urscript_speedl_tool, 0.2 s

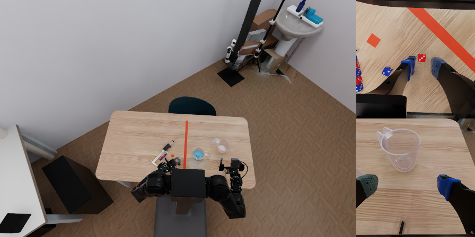R 361 1247 341, 2 49 87, 100 -1 -2, 95. L -14 1313 303, 37 89 26, 57 0 -82, 27. Camera 1347, 0 88 47, 100 0 0

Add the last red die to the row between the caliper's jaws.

speedl(in_tool([0.000, 0.000, 0.000, 0.00, 0.00, 0.00]), a=5) # right
rq_move(1) # right
speedl(in_tool([-0.027, -0.008, 0.048, 0.00, 0.00, 0.00]), a=5) # left
rq_move(180) # left
